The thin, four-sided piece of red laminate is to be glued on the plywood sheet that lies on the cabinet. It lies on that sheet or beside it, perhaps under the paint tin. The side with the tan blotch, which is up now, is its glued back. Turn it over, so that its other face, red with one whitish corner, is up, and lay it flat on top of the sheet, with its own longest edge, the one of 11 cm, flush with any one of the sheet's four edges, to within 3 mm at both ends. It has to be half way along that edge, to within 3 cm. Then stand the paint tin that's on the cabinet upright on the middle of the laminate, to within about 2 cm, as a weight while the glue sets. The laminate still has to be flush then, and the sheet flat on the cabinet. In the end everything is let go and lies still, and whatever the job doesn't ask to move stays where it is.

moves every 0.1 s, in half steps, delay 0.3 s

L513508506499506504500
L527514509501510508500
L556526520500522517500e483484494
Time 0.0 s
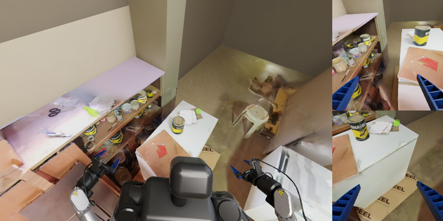C550 R623729328472558577594501533102e618693214 L421727342542526587589505455102e431740241

L574536526500530523500e471476496
L592552530498538529500
L603556537500544534500
L608552539502548535500e443480547
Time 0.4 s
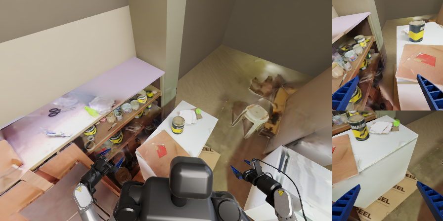C550 R623729328472558577594501533102e618693214 L429731346549530582583513446102e429739242

L603550537500546534500e433468554
L595554531498546535500
L593548532500548536500
L586546532500546536495
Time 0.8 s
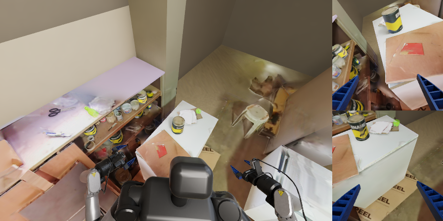C550 R623729328472558577594501533102e618693214 L451744354563546562553532422102e419735252

L582546532502546535495e453458615
L576544532502546535500e460450623
L569544530500546536500
L563538528500546536500
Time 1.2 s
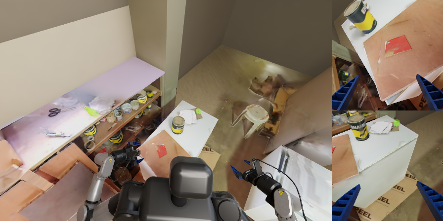C550 R623729328472558577594501533102e618693214 L469754360566563541515542411098e409730272

L559534527500544536500
L555530527502542533500e530458623
L551528528501542532500e539458613
L541530525502540533500
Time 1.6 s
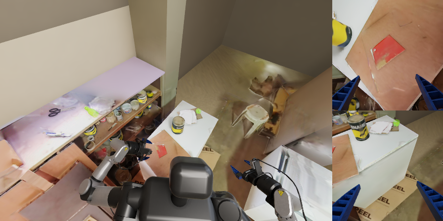C550 R623729328472558577594501533102e618693214 L481764366557580520475540412098e408722297

L541526525501540532500
L538524522501542532500e570470587
L536524523502542533500e573460582
L529524521502542535500
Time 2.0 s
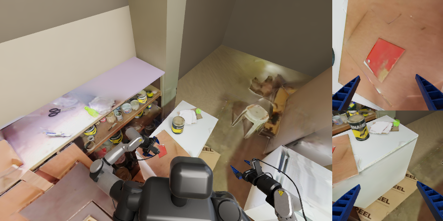C550 R623729328472558577594501533102e618693214 L489770370542590507445532423098e417717317

L527522522502542535500
L522518520500538530500
L515516518501532527500
L509512512501522521500
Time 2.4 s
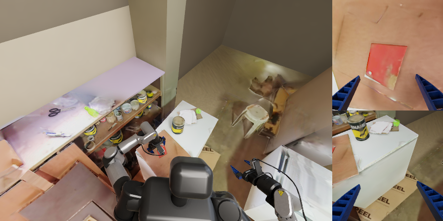C550 R623729328472558577594501533102e618693214 L496776374517599497416513448098e434711333

L507506506501516515500e537468519
L502502506500508506500e517476511
L499498504
hold
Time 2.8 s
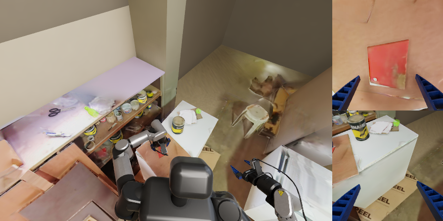C550 R623729328472558577594501533102e618693214 L499779377502600496407500464098e445705340

hold
hold
hold
L501502502
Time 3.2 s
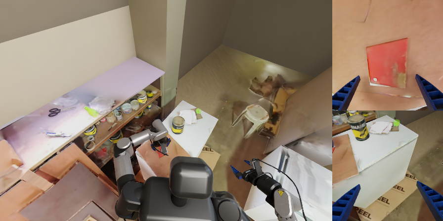C550 R623729328472558577594501533102e618693214 L499779377501600496406499465098e447703341

L501506502
L500508500
L500510500501498502500e504476505
L500510500e505468507
L493504505
L497506503
L498508501
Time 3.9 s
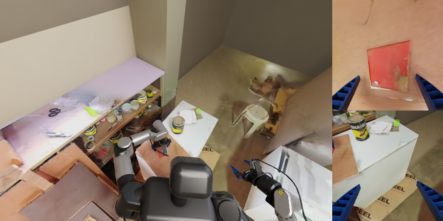C550 R623729328472558577594501533102e618693214 L499781377501600496406499465098e447701341

L500510500e506478504
L498508501e507472506
L494502507
L497506503
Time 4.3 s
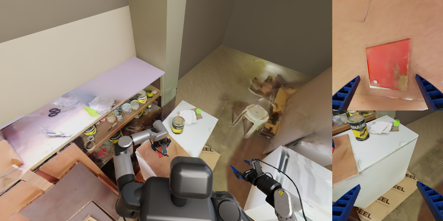C550 R623729328472558577594501533102e618693214 L500782376501600496406500465098e447698342

L500508500
L500510500500498500500e508488504
L498508501e508482504
L495504504
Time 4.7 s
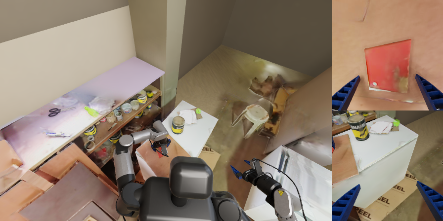C550 R623729328472558577594501533102e618693214 L499783377500600497407499465098e448695342

L497504503
L499508503
L499510503
L499510498
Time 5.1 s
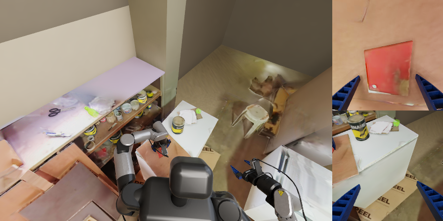C550 R623729328472558577594501533102e618693214 L499784377500600496407499464098e449694343

L499510498e507492502
L499510498e510490503
L497508503
L500500500
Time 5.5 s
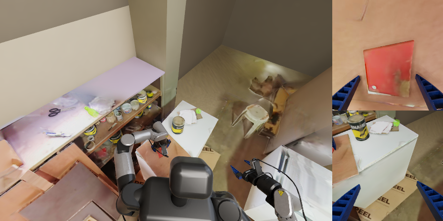C550 R623729328472558577594501533102e618693214 L499786377501600496407499463098e449694343

hold
hold
hold
hold
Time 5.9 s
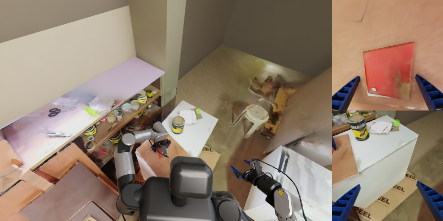C550 R623729328472558577594501533102e618693214 L499786377500600496407499464098e450693343

hold
L500502500
L500502500500500500494
L500502500500500500494
L500502500500500500488
L500502500500500500488
L500502500499500498488
L500502500499500498488
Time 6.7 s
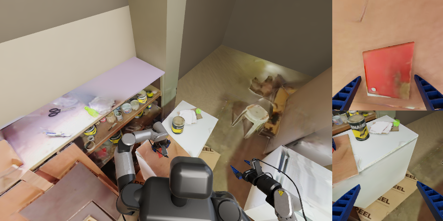C550 R623729328472558577594501533102e618693214 L499786377500600497407499464090e450693343

L502502499500500500488
L502502499500500500488
L502502499500500500494
L502502499500500500494
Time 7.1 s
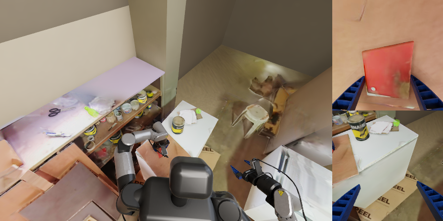C550 R623729328472558577594501533102e618693214 L499786377500600497407499464078e450693343

L502502499500500500494
L502502499500500500504
hold
hold
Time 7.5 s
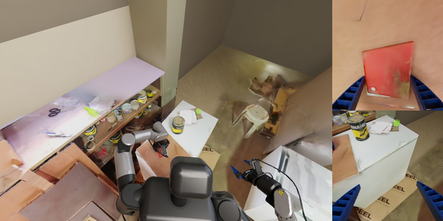C550 R623729328472558577594501533102e618693214 L499786377500600497407499463077e450692343

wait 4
R492506503499500504500 L502496499
R486514507496498508500 L502492499
R469526514494496517500 L503474501499500498500
R458534520492496524500 L503460503501500496500
R446544526489496529500 L509448514505504485500
R436548530488496532500 L511444519507506478500
R431546532487494535500 L517446530510508464500
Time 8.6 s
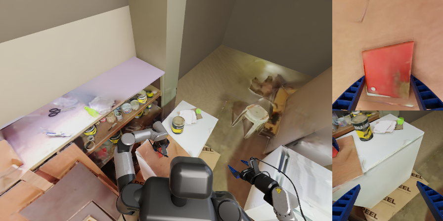C550 R619732330466557574593511535102e621693217 L499783377501600496407500463077e448691343

R431542532487494535500 L525452533513510455500
R433538533488494532495 L522462530513508453500
R433534533488494532495 L525466527514510450500
R434528535488494532500 L527470520514510450500
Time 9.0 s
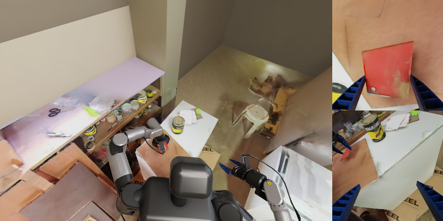C550 R604742337449553568585538535102e628696226 L503772383525597503408525471077e438689339

R436526534489494529500 L526472514512508451500
R438522533489496528500 L529474509511508454500
R438518533489496528500 L526478507511508455500
R437514536491494529500 L529478502509508456500
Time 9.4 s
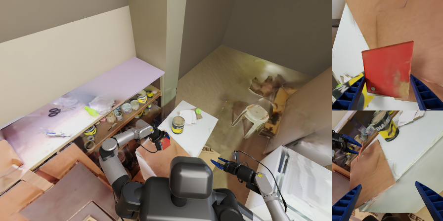C550 R590748344435545561573559534098e634701237 L510765387559580509421560484077e427695333

R435512539491494529500 L529480498509506456500
R432508540489496529500 L532480495509508456500e504586471
R430506541489496529500 L533484490509508456500e517592470
R426504542489494529500 L539482484510508452500
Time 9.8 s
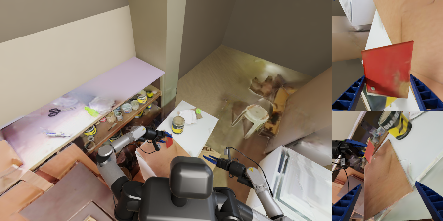C550 R578752351425535556558575531098e636709248 L517760388582556510444583496077e424708327

R423502545490494531500 L539482477510508452500
R421496546490494531500 L543484472510510452500
R423494545490496531500 L545484466511510449500
R432492540493496526500 L541484468511508454500
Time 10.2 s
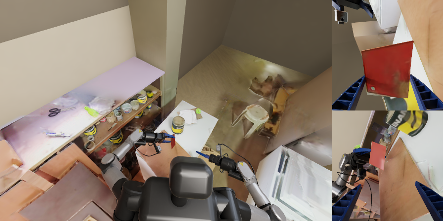C550 R563753359417522551539588526098e633720261 L525756384596526506474596508077e429725322

R440494535493496522500 L536488470508508459500
R456494527495496515500 L525490480504506471500
R470496517495498510500 L519494487502502482500
R486498509498500505500 L508490497503500490500
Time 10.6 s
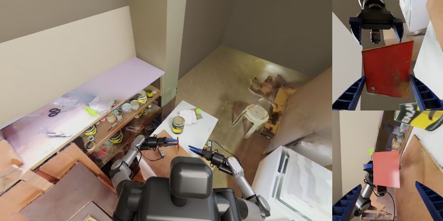C550 R549752367413509548521596521098e627730271 L534753377600492499508598518077e440737319

R495500504 L500494500
L496498501
L496496501
L496496501
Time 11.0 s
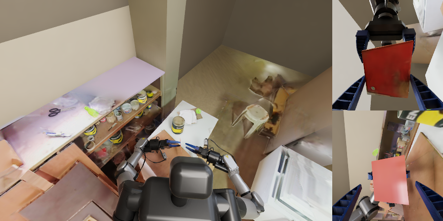C550 R545751369412506547516597519098e624733275 L536753375599485498515597518077e446740319

L496496501
L496496501
L496496501
hold
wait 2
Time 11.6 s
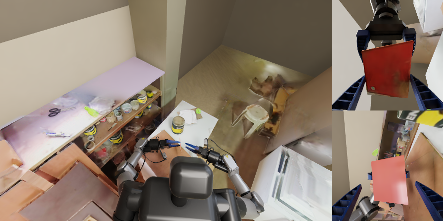C550 R545751369412506547516597519098e624733275 L536752375599484498516597518077e446740319

R493502498
R485504499
R469506496501498502500
R459506498
R461506497502498499494
R467502497502498499494
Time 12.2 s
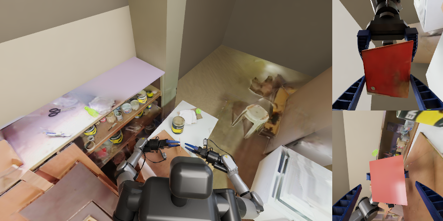C550 R542752370412505547516597519098e623734275 L536752375599484498516597518077e446740319

R478500497500498500494
R487498498
R493498498502498499488
R497498497503498501488
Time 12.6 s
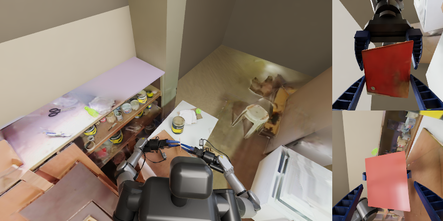C550 R537754370412505547516597519092e621736276 L536752375599484498516597518077e446740319

R499500498500500500488
R501500502500502500488
R502500499500500500488
R502500499500500500489
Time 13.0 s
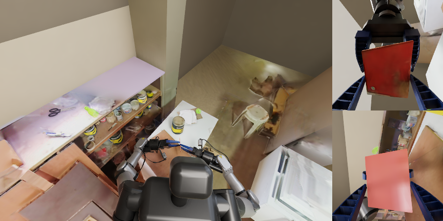C550 R535753369411505546515597519078e620736277 L536752375599484498516597518077e446740319

R503500501500500500494
R503500501500500500494
R503500501500500500494
R503500501500500500504
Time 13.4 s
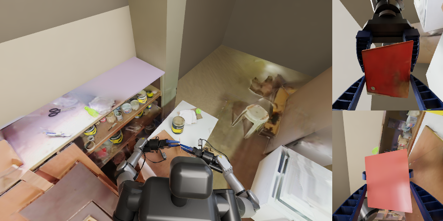C550 R535753369411505546515597519077e620737277 L536752375599484498516597518077e446740319

hold
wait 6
L500500500500500500514
L500500500500500500506
L489502500500500500513
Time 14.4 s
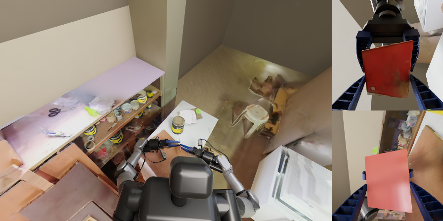C550 R535754369411505545515597519077e620737277 L536752375599484498516597519077e446740319

L478504499500500500508
R497504499502498495500 L460504506500500500510
R498506501502496489500 L447500511500500500505
R496510506506492476500 L446494520
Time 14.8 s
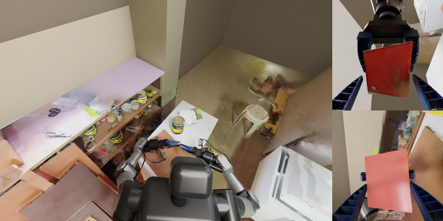C550 R535753370411505546515597519077e621736278 L534752374599484498516597519092e445740319

R495514508510490469500 L451488522
R493518511513486459500 L463486522
R493522511514482450500 L475488520
R493520515517482447500 L489490510
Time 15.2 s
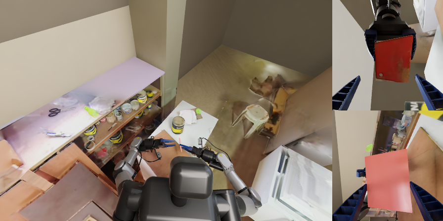C550 R536756371411517543529593524077e624731282 L524752377599484497516597518097e443738320

R492520514517482447500 L496494506
R491522512515480448500
R490520512516480450500
R488520513516480450500 Le491492503
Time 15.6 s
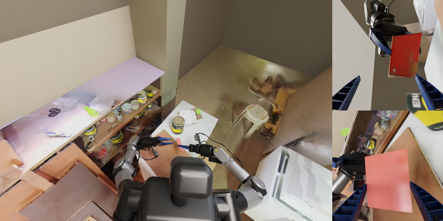C550 R535763374419546537558573536077e628719295 L521751379599484497516597518097e443736322

R488522513515480448500 Le491492503
R485520512515482448500 L502504499
R484520510516480450500
R484522508513482455500
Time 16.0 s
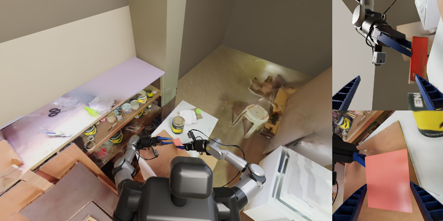C550 R535769378437570533575543551077e625709308 L520750379599484498516597519097e442735323

R486526509511486460500
R489532506508488469500
R491534505505492479500
R496534501502496489500
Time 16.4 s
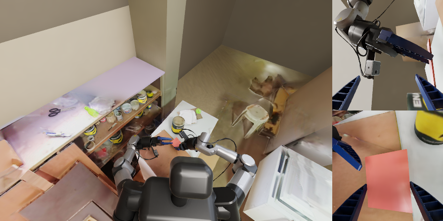C550 R534774380460585535578511562077e616706318 L520750379599484498516597518097e442735323

R497532499
R501526497
R501520496 Le491492503
R499510498 Le490492502
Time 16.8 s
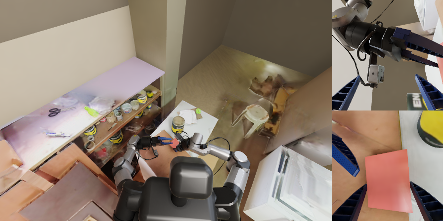C550 R532780381467587536576502565077e610708322 L521750379599484498516597518097e442734323

R499506498 L499504498
hold
hold
hold
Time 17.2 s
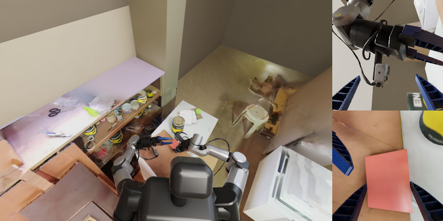C550 R532782381467587536576502565077e610710322 L520750379599484498516597519097e441734324

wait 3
R502504499
R502506499
R500508500
R500506500500498500500
R499506498
R501506497
R502506499
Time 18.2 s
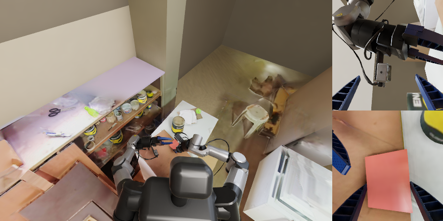C550 R532784381467587536575501566077e610710321 L520750380599484498516597519097e441733324

R500504500
R500504500
R500506500
R500506500
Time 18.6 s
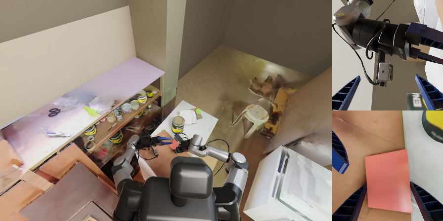C550 R533785381467587536575502566077e610711321 L520750380599484498516597519097e441733324

R500506500
R500506500
R500504500
R500504500
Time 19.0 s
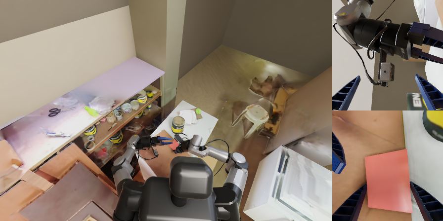C550 R532786381467587536575502566077e609712321 L520750380599484498516597519097e441733324

R500500500
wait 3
R500500500500500500507
hold
R500498500500500500514
R500498500500500500511
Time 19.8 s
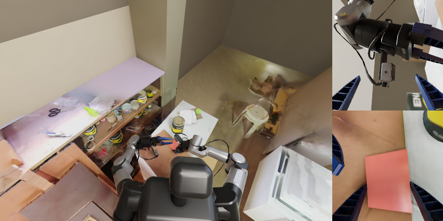C550 R532786381467587536575502566077e609712321 L520750380599484498516597519097e441733324

R500494500500500500512
R498490501500500500506
R498464501
R497440503
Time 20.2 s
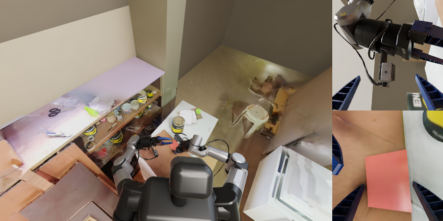C550 R533786381467588536575502566090e609711321 L520750380599484498516597519097e441733324

R496436506
R498444505
R497466503
R498484505
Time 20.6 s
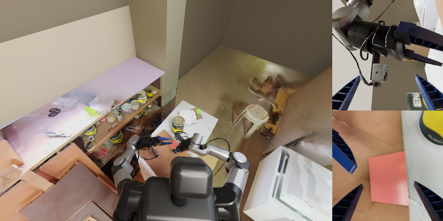C550 R533778380468588535575502566094e610709322 L520750380599484498516597519097e441733324

R498496501
R498496501
R498496501
R498496501
